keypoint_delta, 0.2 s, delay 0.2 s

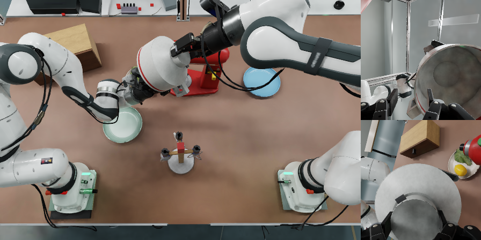R -4 565 434, -75 66 5, 64 70 31, 71. L -55 725 439, 75 -66 -6, -66 -75 4, 50. Camera 1058, -1 93 36, 100 1 0

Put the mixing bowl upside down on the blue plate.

R559496499568581501536507464 L464511496497497504499496503
